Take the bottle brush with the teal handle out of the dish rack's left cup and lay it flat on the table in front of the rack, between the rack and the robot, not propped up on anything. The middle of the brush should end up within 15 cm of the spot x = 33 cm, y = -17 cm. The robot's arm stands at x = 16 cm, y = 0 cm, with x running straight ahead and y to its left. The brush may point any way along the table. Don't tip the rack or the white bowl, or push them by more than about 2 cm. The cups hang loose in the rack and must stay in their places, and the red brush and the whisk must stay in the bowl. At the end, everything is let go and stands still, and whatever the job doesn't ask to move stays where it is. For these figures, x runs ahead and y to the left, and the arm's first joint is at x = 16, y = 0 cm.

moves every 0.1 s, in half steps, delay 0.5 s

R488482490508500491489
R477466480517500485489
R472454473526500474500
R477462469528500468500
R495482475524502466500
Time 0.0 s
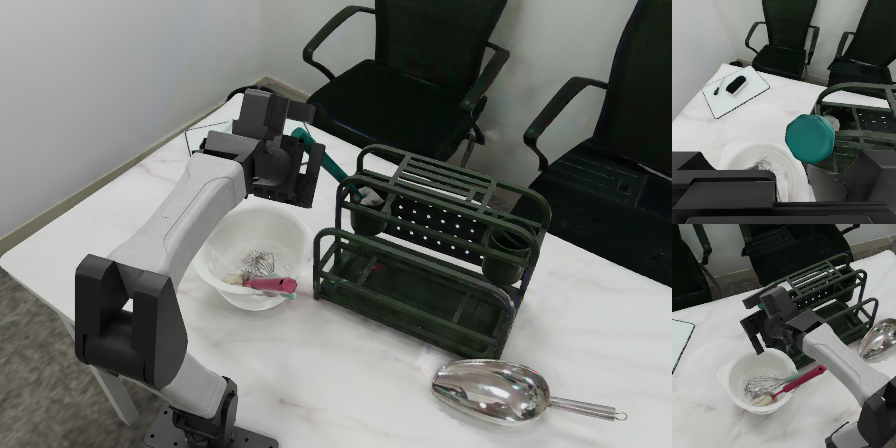C546 R479665429523568569595501468074

R511494486521504464500
R525500497523502460500
R531500503524500458500
R537500509525500457500
R541496514528498456500
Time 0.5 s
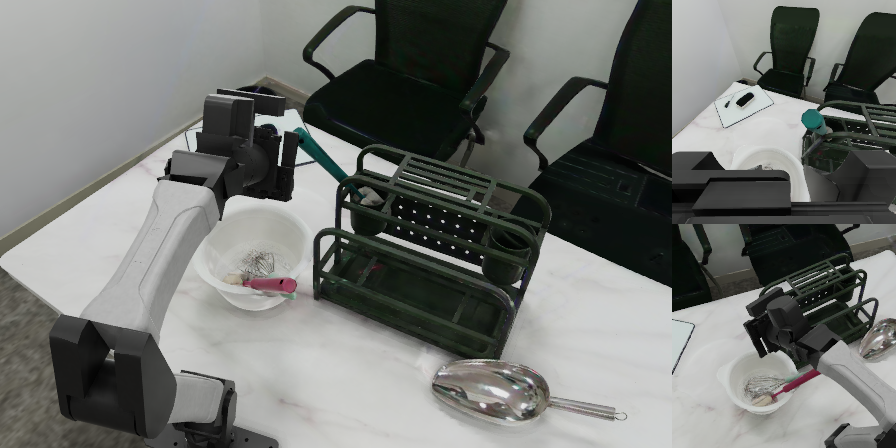C546 R473653425529549582595494470063

R546496517529498454500
R550496518529498454500
R545494519528494456500
R532492520525490461500
R520494520522488466500
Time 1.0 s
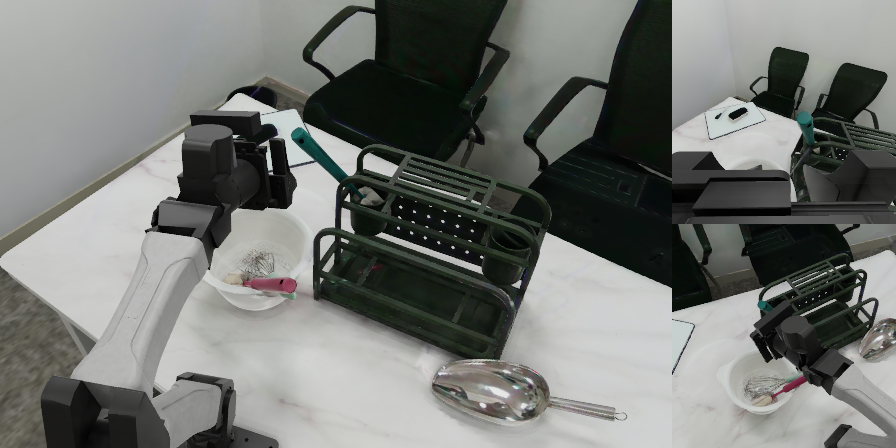C546 R477651424536525590593478469063

R510496518516488475500
R506504516511490479500
R509514515507490481500
R511526516505492482500
R509536515500492486500
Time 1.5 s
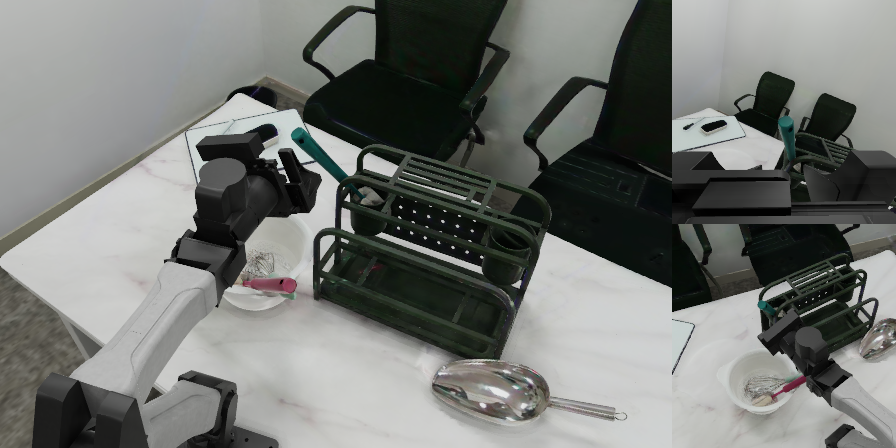C546 R487650426541501591585463462063

R505536515498492489500
R504532512499492490500
R502534511495494492500
R499542509493494496500
R496544510489494498500
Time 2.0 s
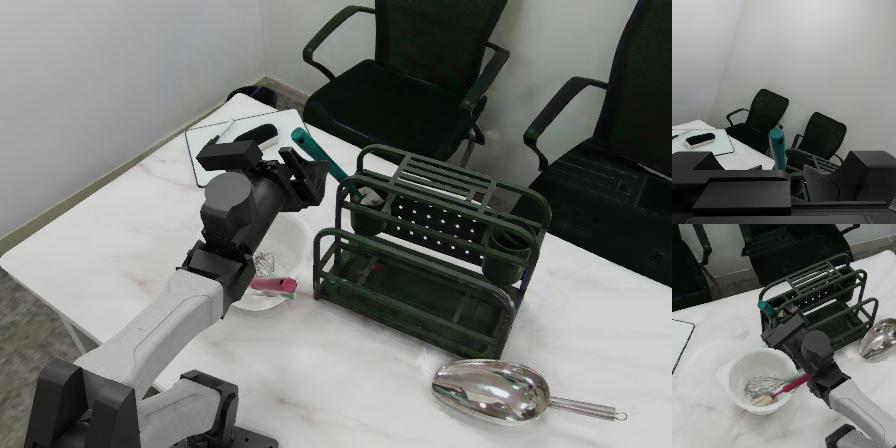C546 R490646427538486591581458460063

R497548508488496500500
R499550509487496501500
R500552507487498501500
R500552507487496501500
R500554507486498503500
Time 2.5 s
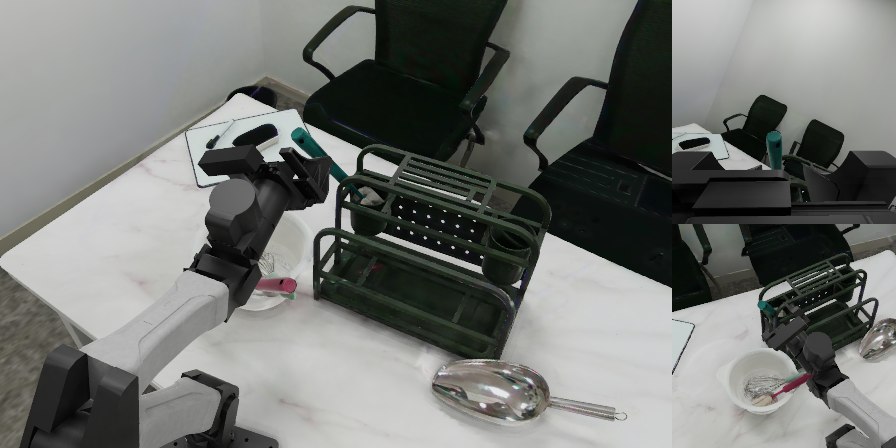C546 R491644428536480591580456459063

R500554507486498503500
R499554509486498503500
R499554509486498503500
R500554507486498503500
R500554507486498503500
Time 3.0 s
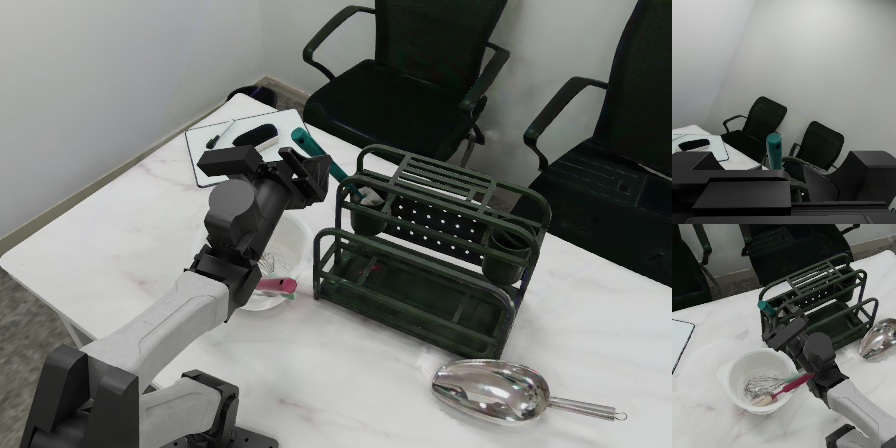C546 R491644428535479591580456459063

R500554507486498503500
R500554507486498503500
R499554509486498503500
R499554509486498503500
R500548507487498501500
R500536504490498501500
R500534504490498501500
R497534505490498501500
R497534505490498501500
R497534505490498501500
R500532504492498502500
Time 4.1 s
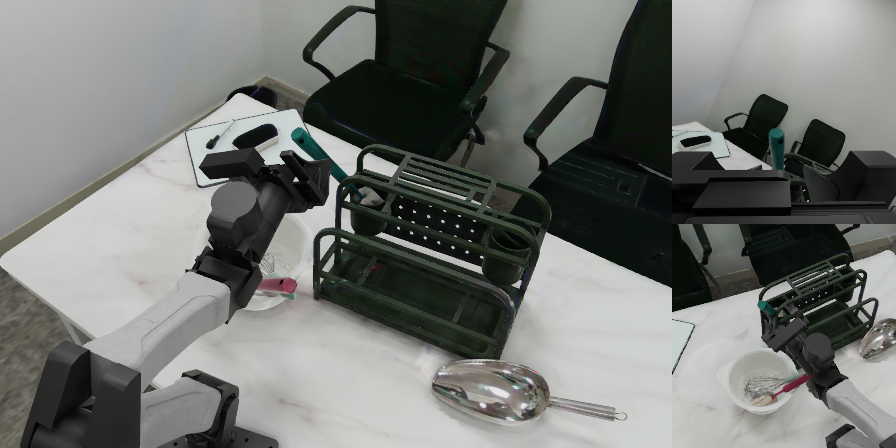C546 R491646428536481592580455460063

R500534504492498502500
R500530504492498502500
R497524505492496502500
R497522505494496501500
R497522505494498501500
R498522503494498501500
R498522503494498501500
R508518529494498501500
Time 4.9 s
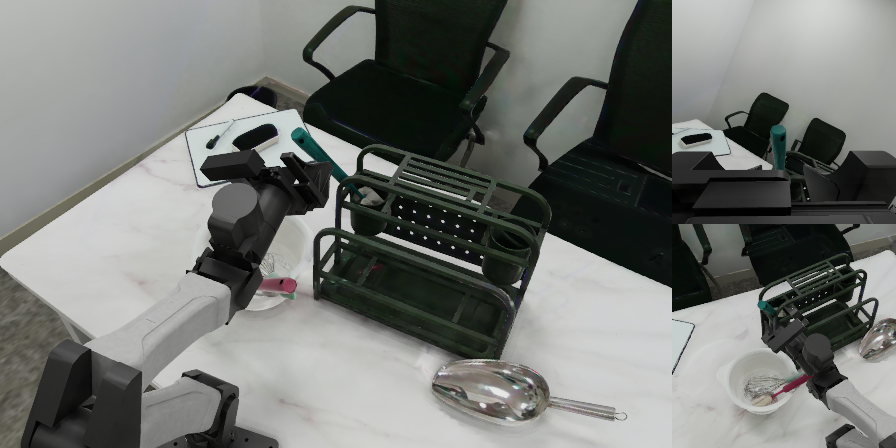C546 R491648428535482592580455460063

R516512557494498501500
R520504570496498502495
R521480568501500498495
R511456545510500495486
R507448533513500494491
R503460518510500495460
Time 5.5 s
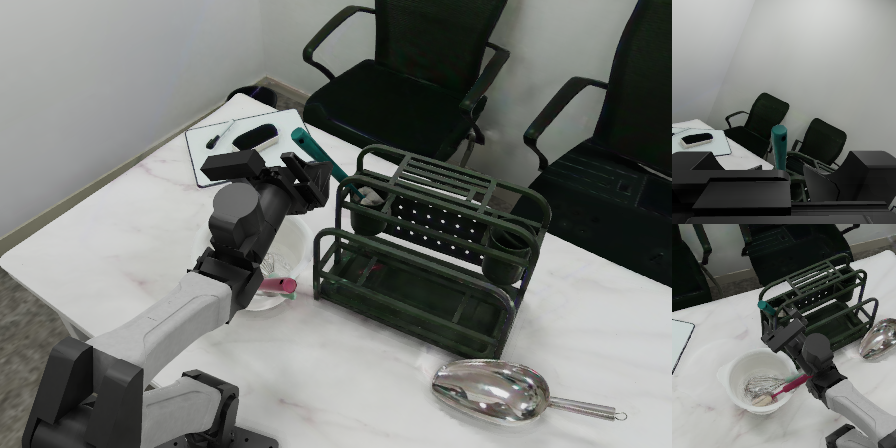C546 R492650431535485592581455462063

R501474513507500497460
R499480509504500498465
R499482509504500498482
R499482509504500498482
R499482509504500498482
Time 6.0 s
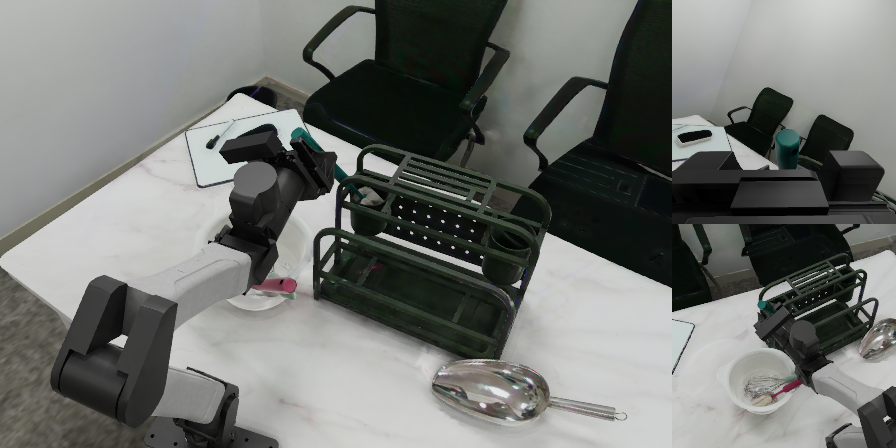C546 R495651440535487593581454463036

R505472503502500504490
R511462498501500513490
R522440495497502524490
R530432491492504535490
R533424490489502543490
R531434489486500548490
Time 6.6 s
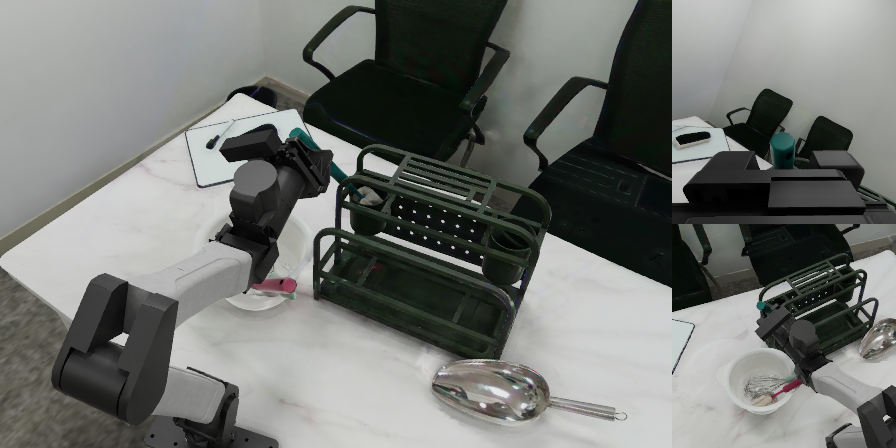C546 R495650440535486593581454463019

R532456494481500552490
R533480504474498555490
R527498513471498553490
R520502513472498551490
R506492506476498542490
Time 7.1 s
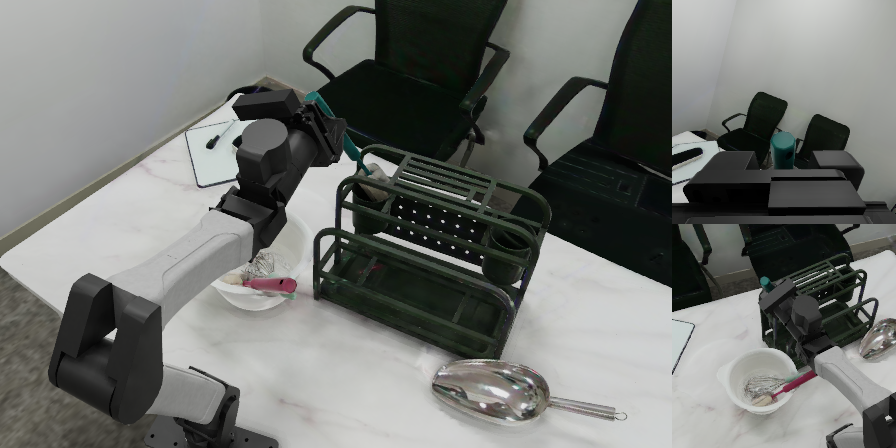C546 R502629440540488591584466458019

R496476502481498533490
R489468498484500525490
R488462497486500522490
R489462495486502517490
R491464492488504516490
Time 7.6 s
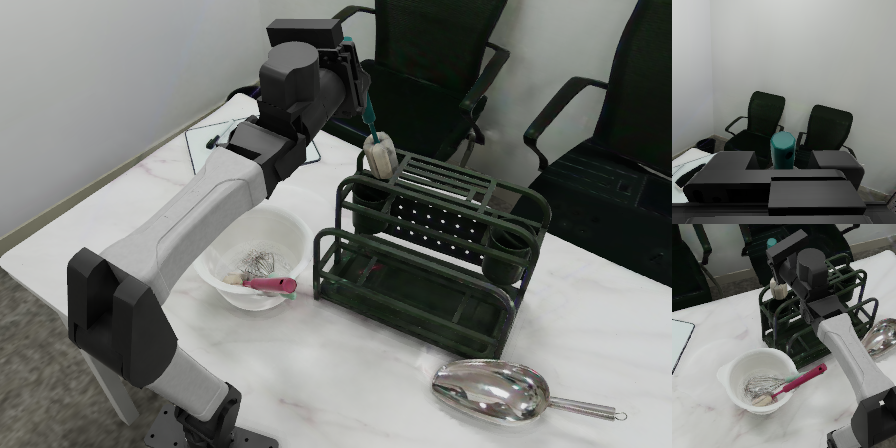C546 R509614442543501590589482458019

R491474492487504513490
R491482492487504513490
R495498492487504513490
R499512494487504513490
R500528496486504515490
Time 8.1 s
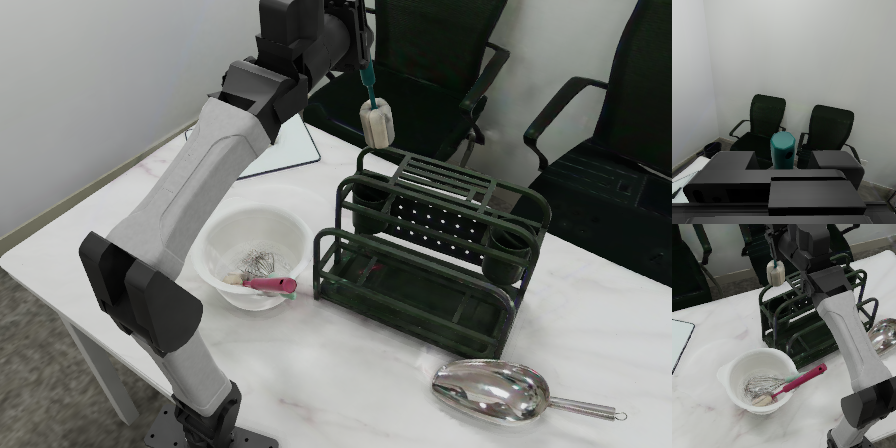C546 R509596442543502590590486458019

R501536498487504513490
R501536498487504513490
R501532498490504512490
R503528499491504511490
R503526499492504509490
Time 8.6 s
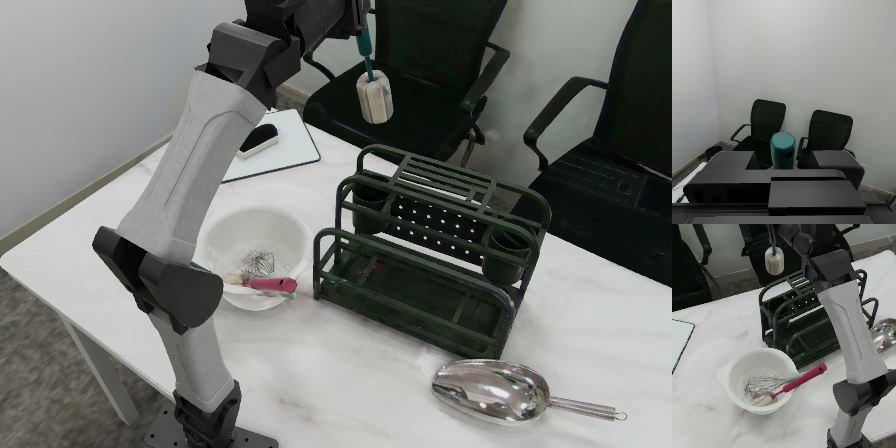C546 R507587441542501591590486458019

R503524499492504509490
R503522499492504509490
R501522498493504507490
R501522498495504508490
R501522498495504508490
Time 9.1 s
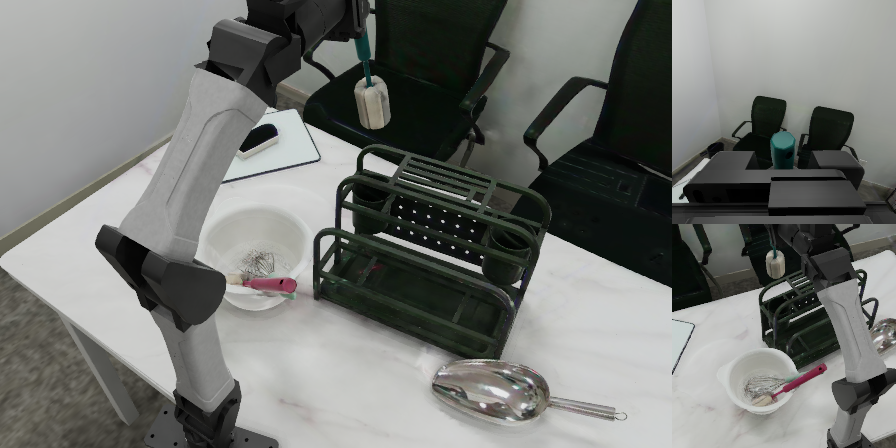C546 R507588441542504591590486459019

R501522498495504508490
R501522498495504508490
R501522498495504508490
R501522498495504508490
R501522498493504507490
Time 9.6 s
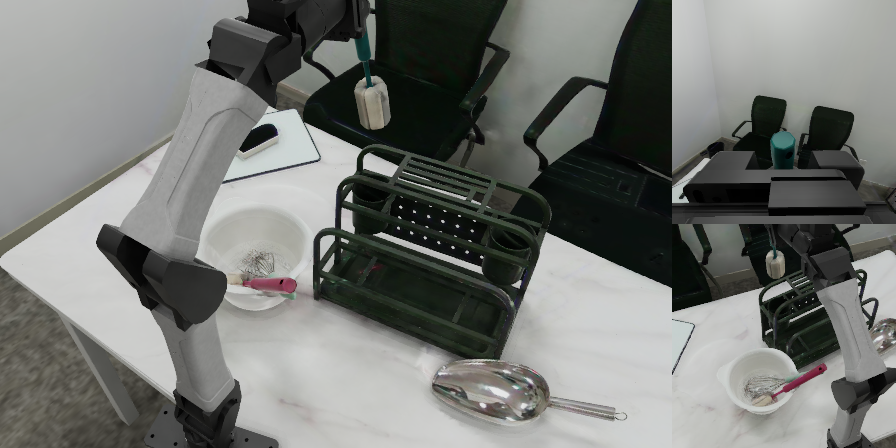C546 R507589441542504591590486459019

R501522498493504507490
R501518498494502506490
R502514501
R502510501
R502510501
R502510501
R502510501
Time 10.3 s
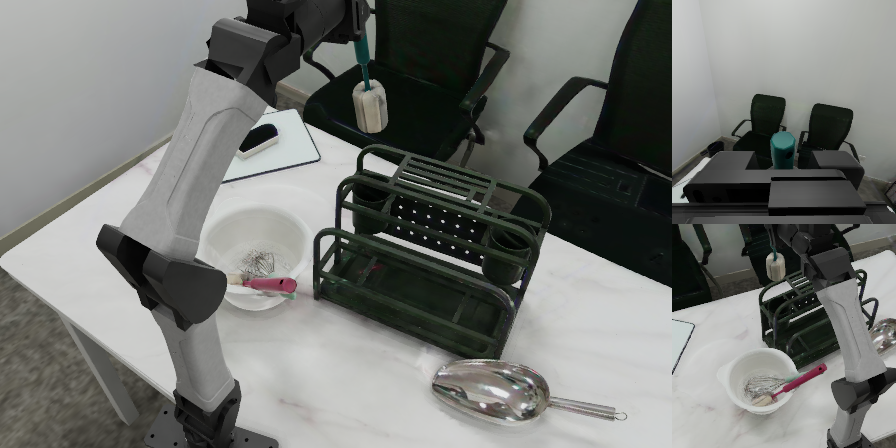C546 R507590441544507590590488457019

R502510501
R502510501
R505508489498506511490
R507508474498512518490
R513506454501520529490
R518498435505528534490
R521500426507532540490
R523512422505534544490
R521526423505534548490
R520534425504534550490
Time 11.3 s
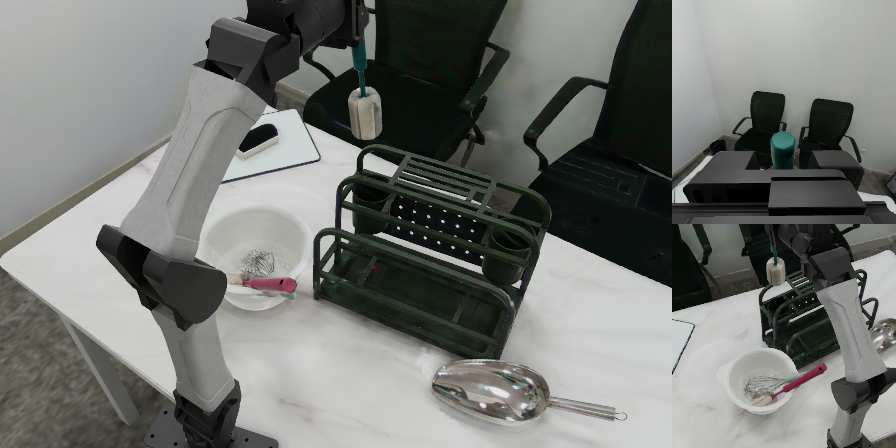C546 R506592439546511588589494455019

R519544426502534549490
R517546425502534549490
R516552427502534549490
R512550425505534548490
R510550428506534546490
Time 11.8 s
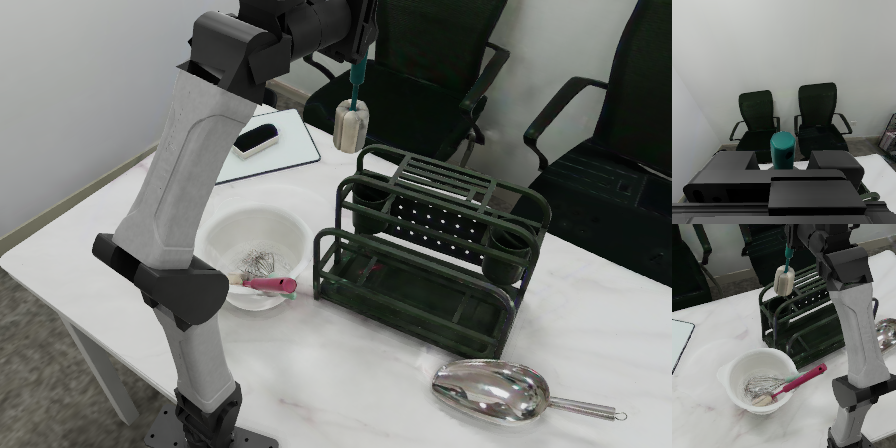C546 R510591425559519578577517438019

R506550428506534546490
R499554428506532546490
R494556427508530548490
R493558429509530546490
R488556433511528545490
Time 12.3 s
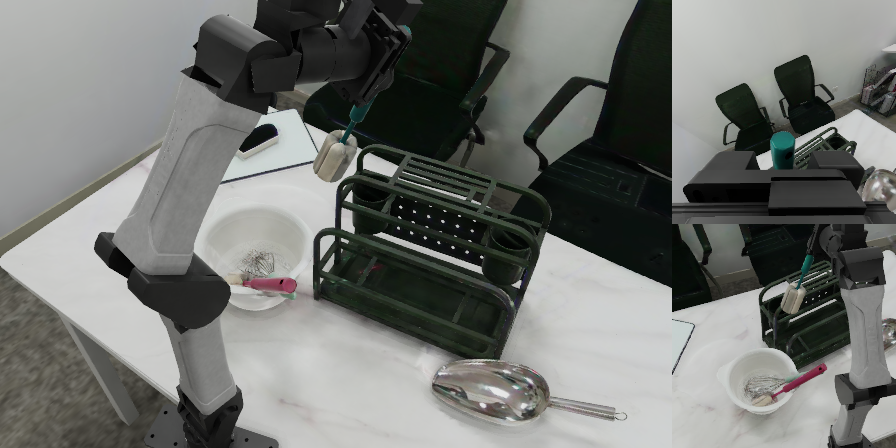C546 R515600413567537564553537423019

R485556438514526545490
R484554443515526543490
R485554445516526541490
R484554447519526541490
R485554445520528539490
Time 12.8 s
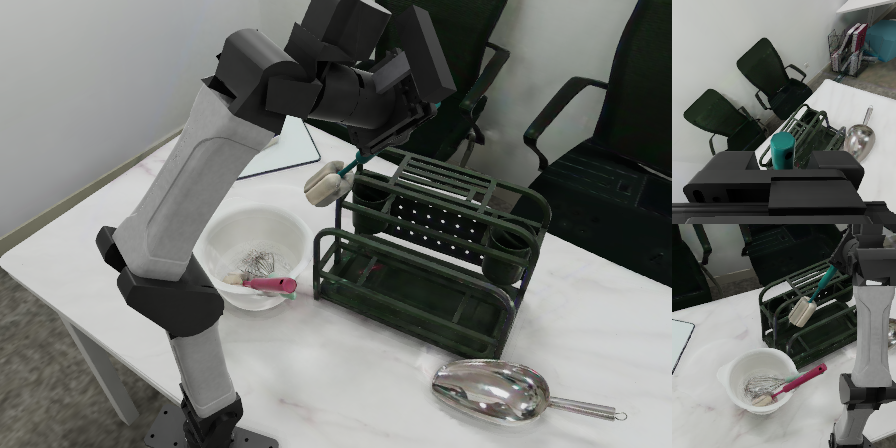C546 R520612398569555546519548414019

R485552445520528539490
R486550448520528536490
R487550449519528533490
R484532469515518524490
R487530468515518521490
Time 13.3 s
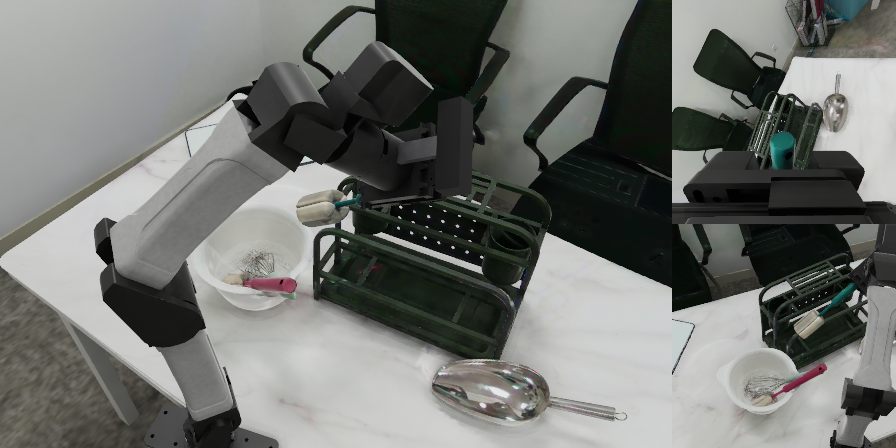C546 R522625384561571534485553416019

R490532463515520521490
R491530466515518521490
R493538462511520524490
R495544466511520524490
R498546470510518525490
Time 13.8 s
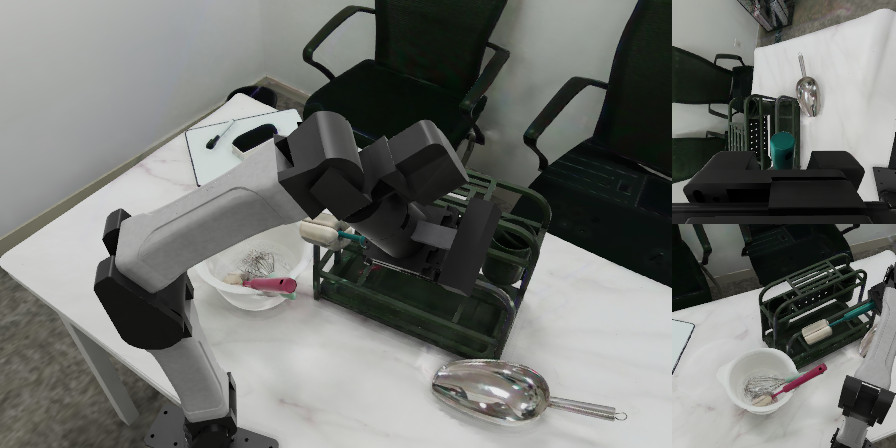C546 R523636373552581527458551425019

R502558468509520527490
R506564468509520527490
R508568469506520528490
R512574470504520527490
R514576471502520523490
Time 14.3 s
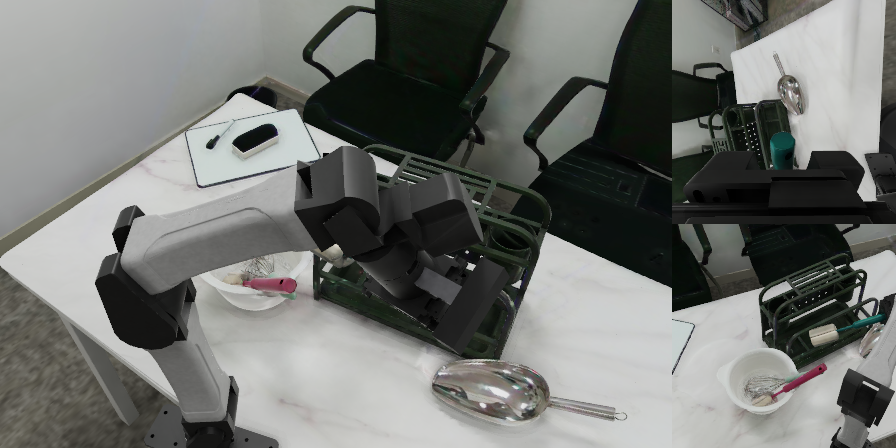C546 R523646364543588521439545435019

R514582466500522522490
R519586467499522521490
R520590468500520519490
R518592471500520519490
R520566477499516509490
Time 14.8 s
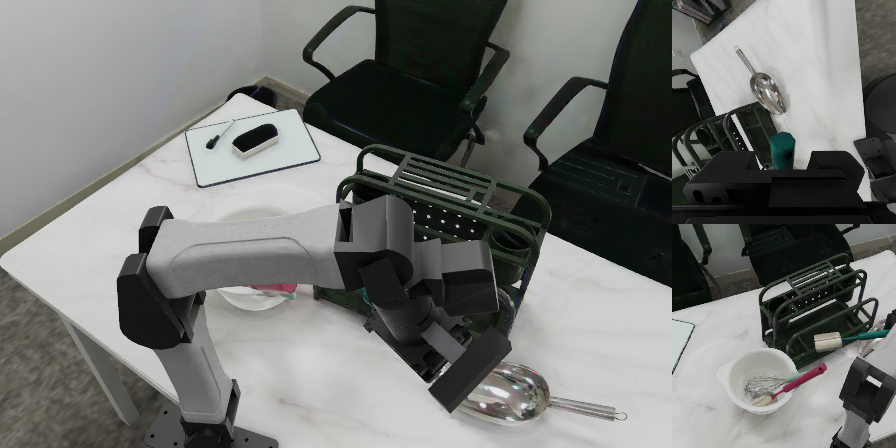C546 R521659359527594520424533444019

R516566482500512507490
R511570483500512507490
R502586485503512514490
R507570485502510511490
R508570488503508507490
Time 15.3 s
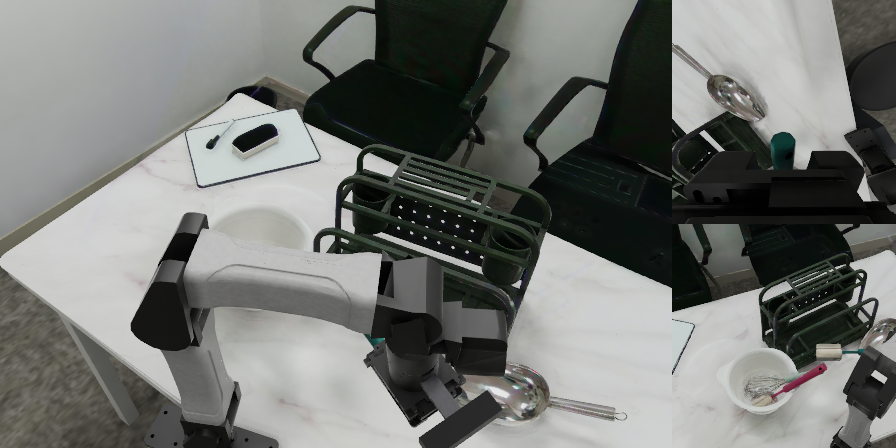C546 R520676355509598518414517453019

R505572492504508505490
R497586493504510509490
R503570495503508507490
R510568495503508502490
R517562496504508498490
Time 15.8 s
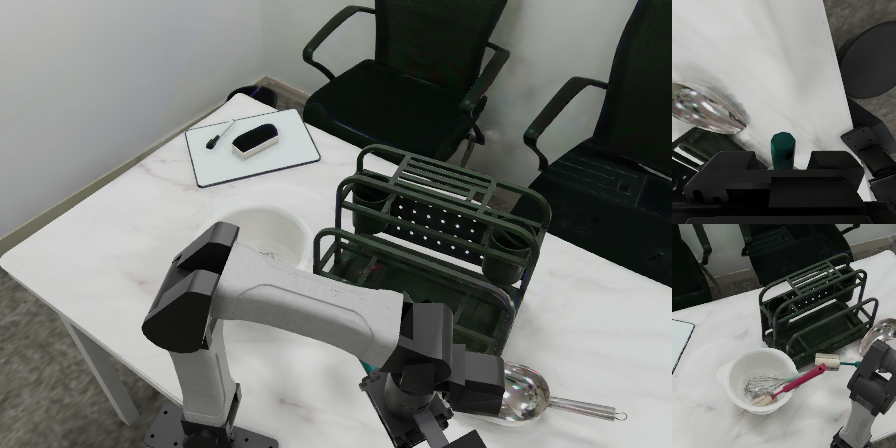C546 R517688354499598519410508457019

R514566497503508499490
R514560500503508499490
R516550501504506498490
R519538500503506495490
R519534500503504495490
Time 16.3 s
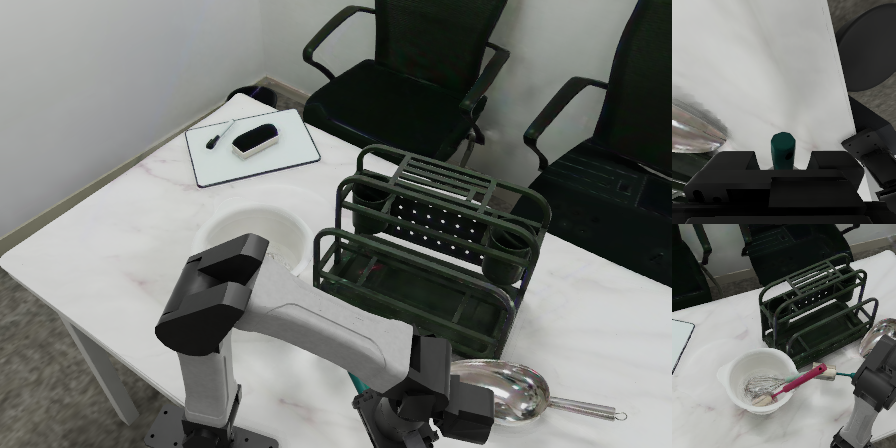C546 R513702354490597521408500460019

R518530502503504495490
R518528502503504495490
R517526504503504495490
R515526502505504496490
R514526504505504496490
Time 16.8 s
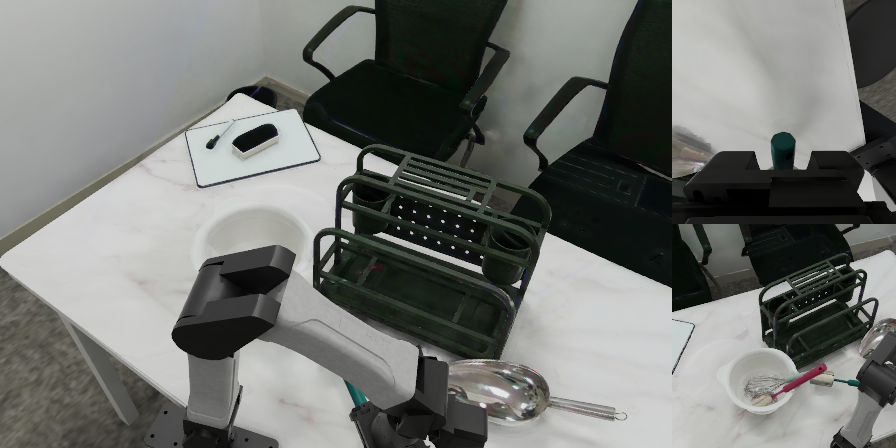C546 R512710354487597522408496462019

R514522504505504496490
R514516504503504495490
R515510502503504495490
R513508501503504495490
R512508503505502496490
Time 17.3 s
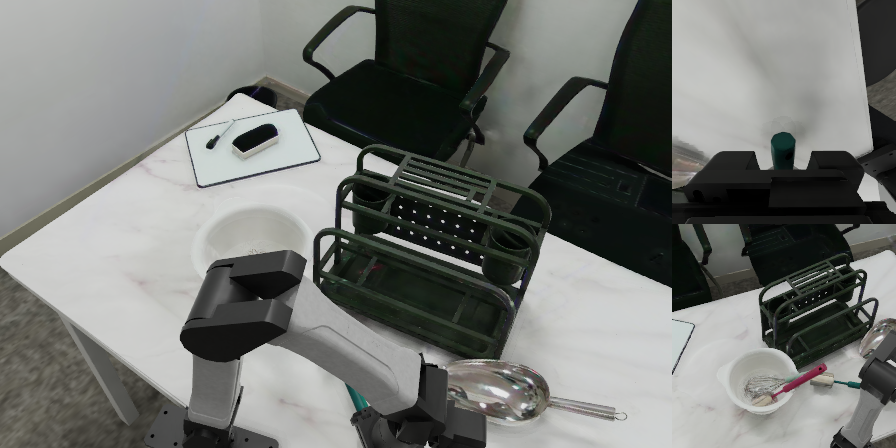C546 R512714354487597522407496463019

R512508503505502496490
R511508502505502496490
R512508503505502496490
R512508503505502496490
R512508503505502496490
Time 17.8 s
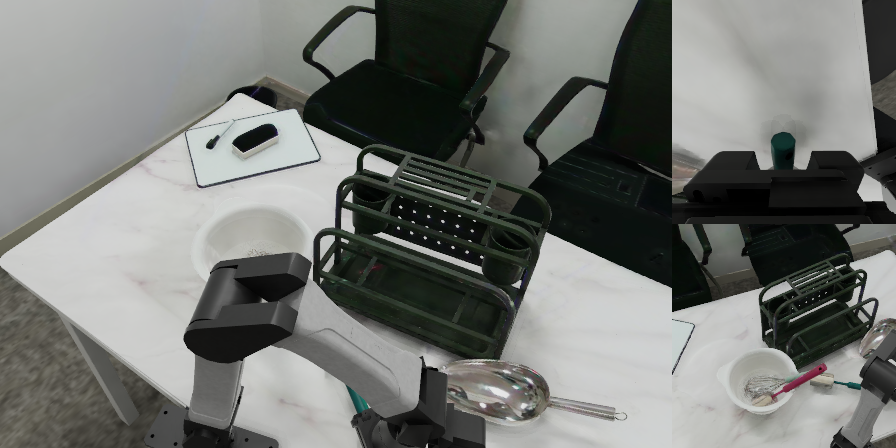C546 R512715354487597522407495464019

R512506503505502496490
R512506503503502495490
R511506502505502496490
R510504504505502496490
R508504503
R508504505
R507504504
R507504504
R507504504
R507502504
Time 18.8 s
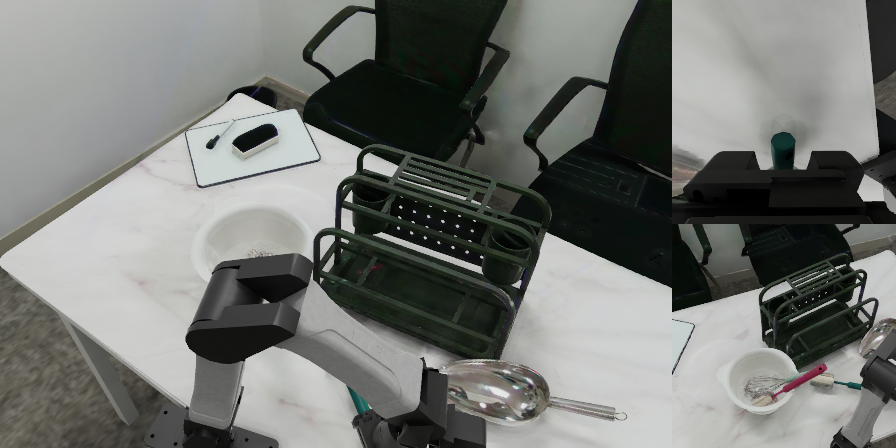C546 R513716354488597522407496464019

R507502504
R507502504
R506502506
R506502506
R506502506
R505502503
R504508505
R504514505
R504514505
R505516503
R507518504
R507516504
R500500500500500500490
hold
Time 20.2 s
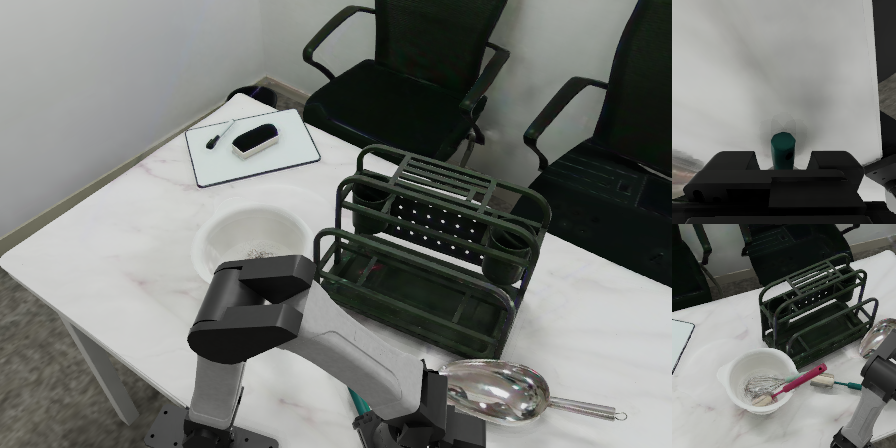C546 R513717354487597522407496464019

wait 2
R501500498500500500527
R501500498500500500527
R501500498500500500525
R509502501500502496506
R513502501502502494500
R513502501502502494500
R513502501502502494500
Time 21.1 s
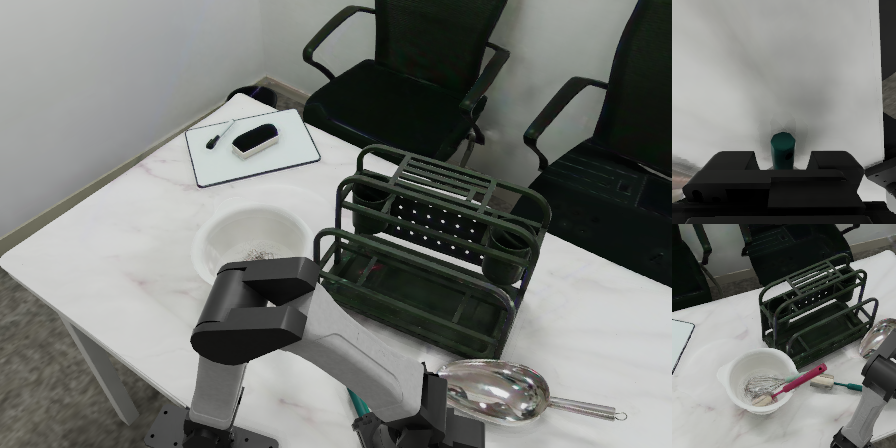C546 R512717354485597522407494464039

R514478500502502494514
R514454497502502494514
R518410495502502494524
R520368491501500491513
R512348493502500494508
R493350493
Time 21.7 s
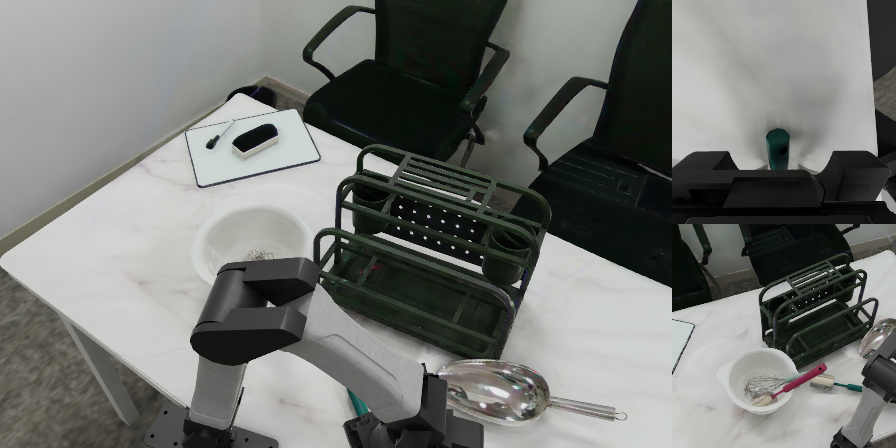C546 R511717354485596522407493464050

R473386497504500509500
R464414501504500512500
R463442502504498512500
R470456502505498508500
R478464500
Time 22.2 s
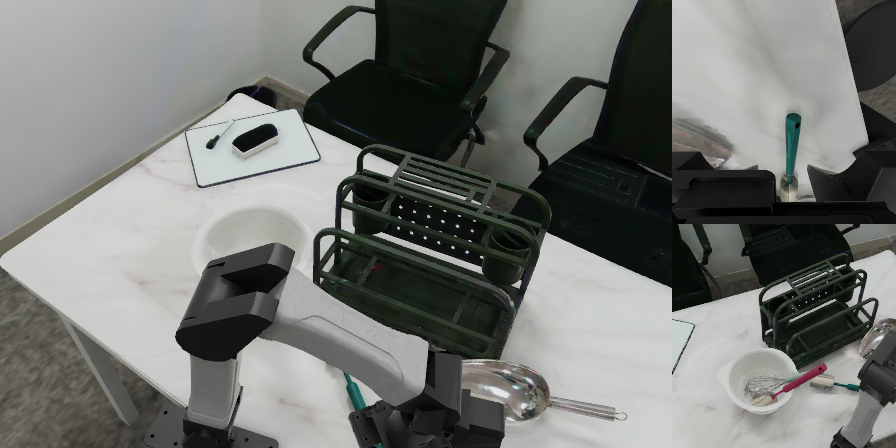C546 R519700352493598520407501464075

R484468499
R487468499
R488468500
R488468500
R488468500
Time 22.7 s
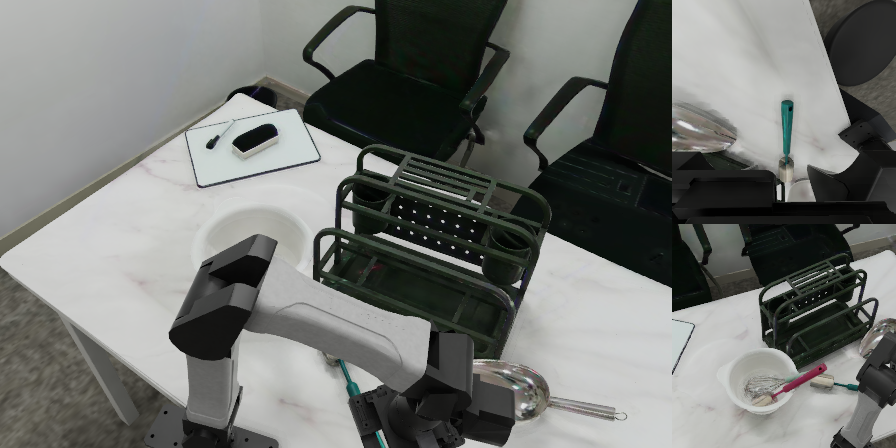C546 R516693352488597521406496465075

R488468500
R488468500
R491472499
R494480501
R496492502
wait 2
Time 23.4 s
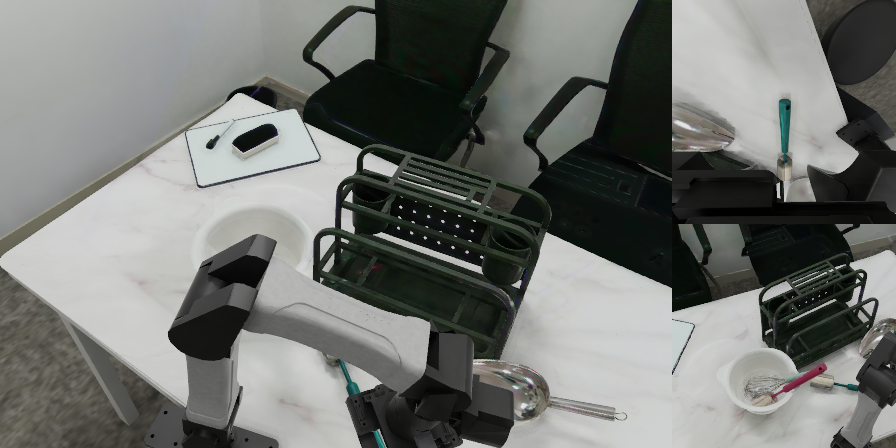C546 R515692352487597521406496465075

hold
hold
hold
hold
hold
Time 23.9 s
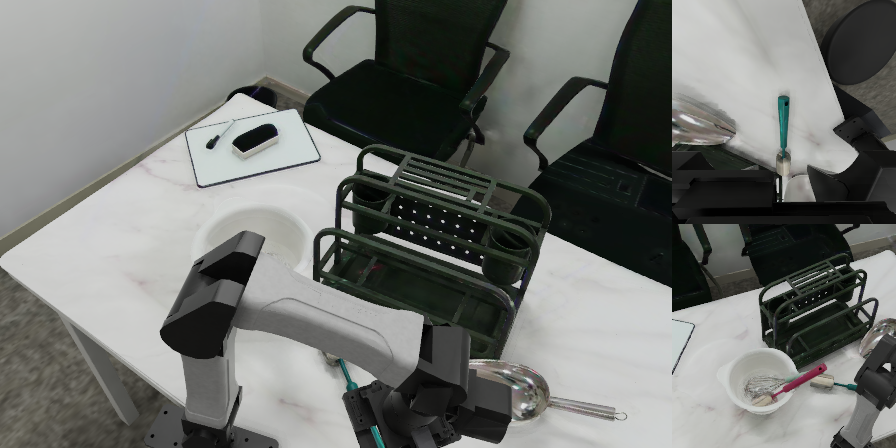C546 R515689352488597522407497464075

hold
hold
hold
hold
hold
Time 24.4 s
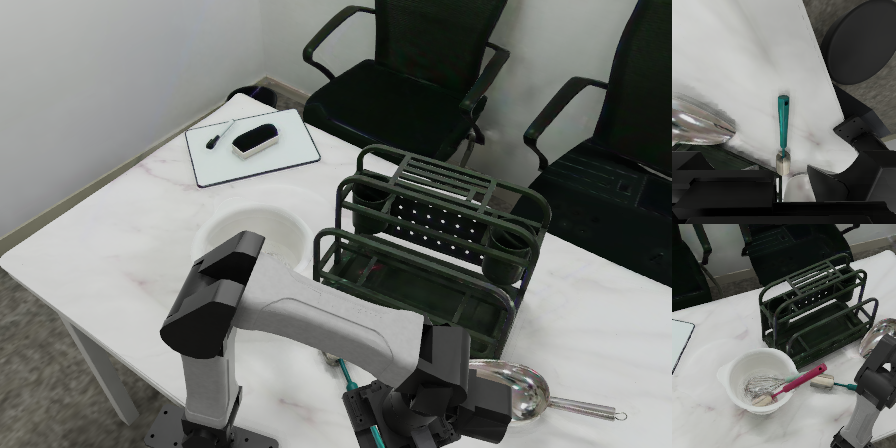C546 R515689352488597522407497464075

hold
hold
hold
hold
hold
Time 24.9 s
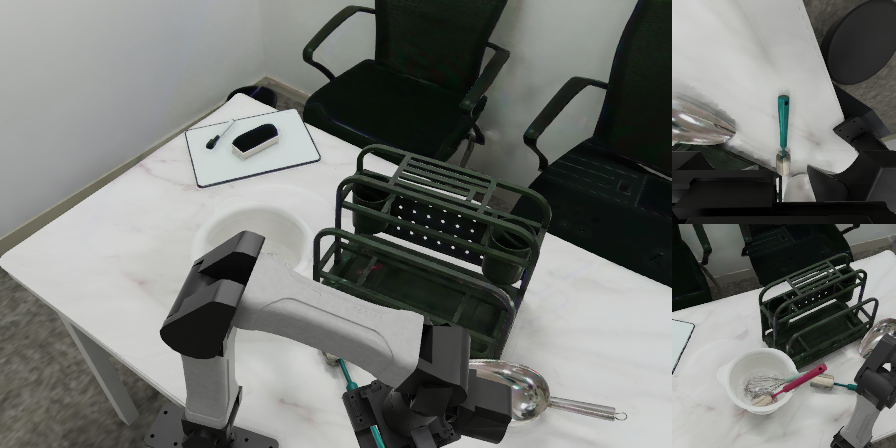C546 R515689352488597522407497464075

done
